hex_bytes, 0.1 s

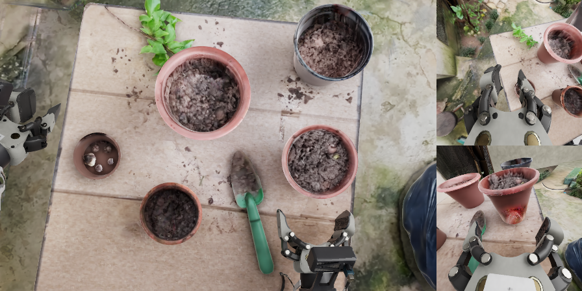R 183 826 2, -1 11 99, 99 14 -1, 119. L -271 725 166, 38 58 72, 91 -10 -40, 32. Camera 891, 1 99 14, 100 -1 0

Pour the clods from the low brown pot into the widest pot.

8008008008008008000007578238187D87FF7D8C0C
